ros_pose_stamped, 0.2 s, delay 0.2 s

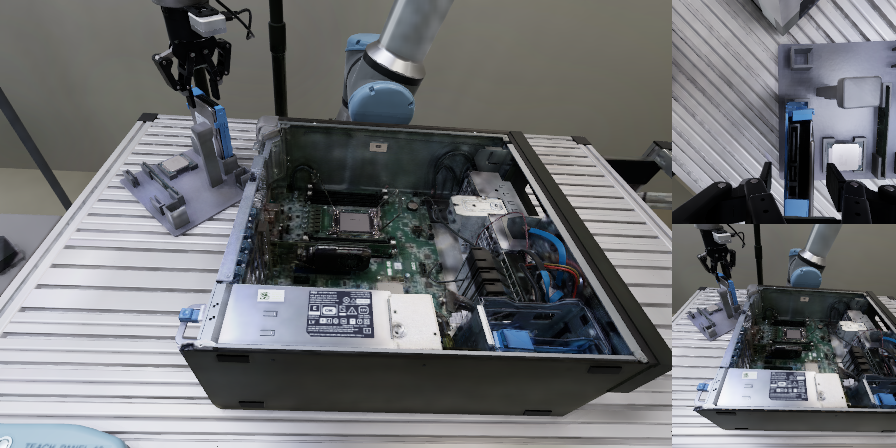R 122 -335 153, -4 -2 -100, 70 -71 -1, 50. Camera 770 -110 476, -70 6 -71, 2 100 6
pose: {position: {x: 0.1215, y: -0.3350, z: 0.1529}, orientation: {x: 0.925, y: 0.380, z: -0.023, w: 0.002}}
gripper: {position: 0.0498}

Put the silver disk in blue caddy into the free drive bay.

pose: {position: {x: 0.1216, y: -0.3350, z: 0.1518}, orientation: {x: 0.925, y: 0.380, z: -0.022, w: -0.001}}
gripper: {position: 0.0001}
